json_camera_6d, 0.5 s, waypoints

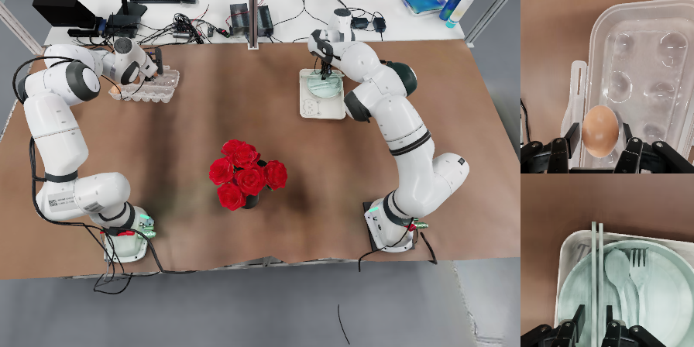R 323 -503 1458, -1 41 91, 6 91 -41, 30. L -549 -519 1461, -4 -5 100, 6 100 5, 55. Camera 1160, 1 -40 -91
{"right": {"position": [0.323, -0.503, 1.458], "rotation": [0.998, -0.054, 0.037, 0.064, 0.912, -0.406], "gripper": 0.030}, "left": {"position": [-0.549, -0.519, 1.461], "rotation": [0.998, -0.059, 0.035, 0.057, 0.997, 0.053], "gripper": 0.055}}

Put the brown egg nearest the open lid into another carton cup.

{"right": {"position": [0.324, -0.502, 1.455], "rotation": [0.998, -0.050, 0.033, 0.059, 0.911, -0.407], "gripper": 0.030}, "left": {"position": [-0.549, -0.517, 1.460], "rotation": [0.998, -0.059, 0.035, 0.057, 0.997, 0.050], "gripper": 0.055}}
